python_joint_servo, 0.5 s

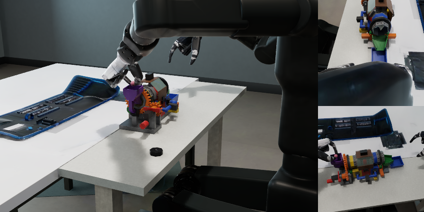R joints -46 -29 11 3 -38 27 71, 508 -176 152, -12 63 -77, 98 17 0, 76, tips -34 72 169, -36 163 177, -33 94 115, -52 95 113, -70 99 108. L joints -78 62 -94 -6 -42 18 5, 480 179 151, -8 -63 -77, 99 -13 0, 14, tips 4 94 163, 5 134 174, 14 99 111, 32 102 111, 50 107 111. Camera -226 1169 466, 50 -81 -30, -85 -53 0
right.servo_j([-0.807, -0.506, 0.189, 0.055, -0.658, 0.463, 1.236])
right.gripper.move(0.076)
right.move_thumb(-0.034, 0.072, 0.169)
right.move_index(-0.036, 0.163, 0.177)
right.move_middle(-0.033, 0.094, 0.115)
right.move_ring(-0.052, 0.095, 0.113)
right.move_little(-0.070, 0.099, 0.108)
left.servo_j([-1.354, 1.086, -1.647, -0.110, -0.732, 0.320, 0.090])
left.gripper.move(0.014)
left.move_thumb(0.004, 0.094, 0.163)
left.move_index(0.005, 0.134, 0.174)
left.move_middle(0.014, 0.099, 0.111)
left.move_ring(0.032, 0.102, 0.111)
left.move_little(0.050, 0.107, 0.111)

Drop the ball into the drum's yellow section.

right.servo_j([-0.813, -0.508, 0.188, 0.059, -0.658, 0.464, 1.238])
right.gripper.move(0.081)
right.move_thumb(-0.034, 0.073, 0.169)
right.move_index(-0.036, 0.162, 0.178)
left.servo_j([-1.355, 1.086, -1.647, -0.110, -0.732, 0.318, 0.090])
left.gripper.move(0.043)
left.move_thumb(0.003, 0.089, 0.164)
left.move_index(0.005, 0.145, 0.178)
